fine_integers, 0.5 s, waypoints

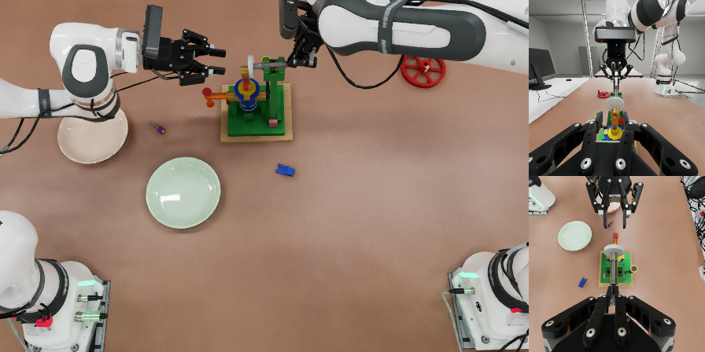R 485 -52 257, 1 36 -93, 100 0 1, 12. L 489 117 254, -1 -97 -25, -100 1 1, 45. Camera -66 13 1039, 33 1 -94, -2 -100 -2
48516,-5212,25725,-20213,-20305,-3782,1170,48910,11736,25401,13832,-13922,10656,4548

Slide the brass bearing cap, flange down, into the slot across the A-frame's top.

48642,-4823,25245,-20216,-20378,-3522,22,48910,11736,25400,13828,-13903,10667,4549
